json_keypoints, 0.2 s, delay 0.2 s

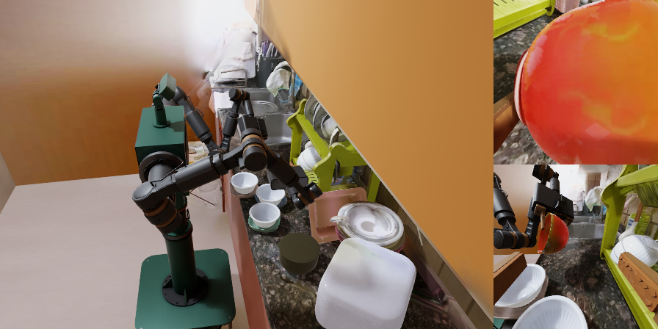R 466 -87 205, 1 99 -11, 100 -1 0, 72. L 405 133 161, 10 -82 -56, -82 -39 43, 64. Camera 148 -1307 1066, 12 82 -57, 99 -14 0
{"right": {"points": [464.5, -206.6, 218.0, 419.8, -86.8, 205.2, 511.8, -87.8, 205.5]}, "left": {"points": [393.4, 231.2, 228.2, 371.2, 116.4, 178.3, 439.3, 149.1, 142.7]}}

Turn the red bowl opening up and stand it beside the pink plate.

{"right": {"points": [463.1, -204.6, 218.2, 418.3, -84.8, 205.0, 510.3, -85.7, 205.2]}, "left": {"points": [348.7, 279.2, 197.0, 361.9, 162.5, 156.7, 386.4, 198.7, 110.4]}}
